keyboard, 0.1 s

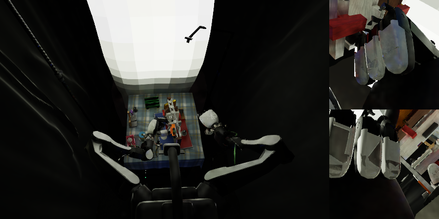R 252 1030 528, -43 89 16, 38 34 -86, 84, tips 38 130 72, 41 20 87, 26 79 3, 39 82 -12, 57 74 -22. L 48 1016 503, 96 -13 26, -26 -1 96, 11, tips 24 -91 78, 24 -57 82, 19 -76 14, 35 -76 4, 52 -75 -7. Camera 1162, 1 85 52, 100 -1 0

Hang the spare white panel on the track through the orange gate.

R> z5 L> w1 x11
